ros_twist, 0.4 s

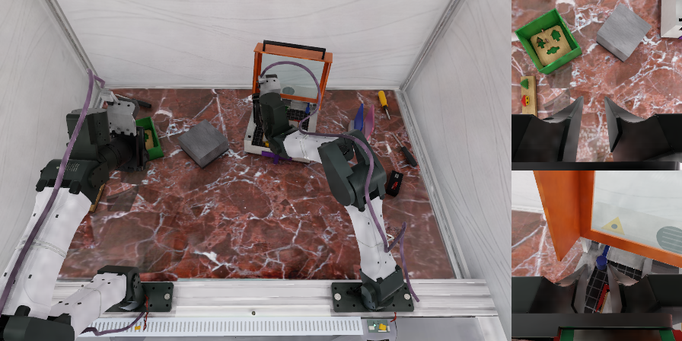R 571 -31 101, 95 15 -26, 16 -99 2, 27. L 298 278 228, 77 -13 -62, -16 -99 0, 28. Camera -120 2 857, 51 -1 -86, 0 -100 1

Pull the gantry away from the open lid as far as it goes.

right_twist: {linear: {x: 0.001, y: 0.000, z: 0.001}, angular: {x: 0.00, y: 0.00, z: 0.00}}
right_gripper: {position: 0.028}
left_twist: {linear: {x: 0.001, y: -0.002, z: 0.001}, angular: {x: 0.00, y: 0.00, z: -0.01}}
left_gripper: {position: 0.028}
